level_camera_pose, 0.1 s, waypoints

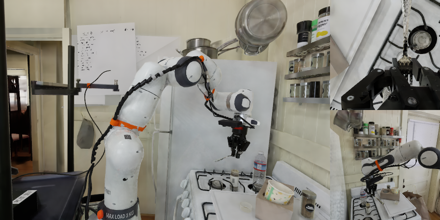R 388 297 909, -12 99 -10, -38 5 93, 27. Camera 479, 0 8 100, 100 -5 0
R597574477488599490462505593027

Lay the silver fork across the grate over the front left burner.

R586581493483598490457502590000
